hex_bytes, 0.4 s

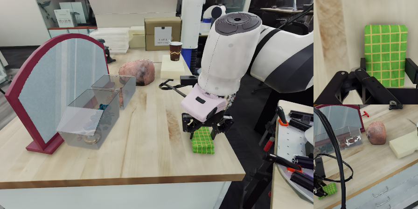R 140 367 357, 2 98 20, 100 -1 -7, 63. Camera 393, -1 56 83, 100 1 0

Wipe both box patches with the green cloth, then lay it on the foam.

9A5803882800800800BA9
